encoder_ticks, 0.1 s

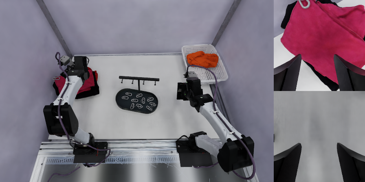R joints 12 59 43 -29 9 8, 286 -264 144, 73 -1 -69, 0 -100 1, 60. L joints 1 88 72 -32 -47 -39, 382 416 204, 45 73 -51, 85 -52 1, 56. Camera -177 13 955, 52 1 -86, -1 -100 -2
2186,2722,2538,1720,2154,2141,60,2055,3054,2872,1681,1515,1603,56

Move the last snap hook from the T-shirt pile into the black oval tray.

2186,2722,2538,1720,2154,2141,60,2167,3156,3046,1597,1536,1553,56
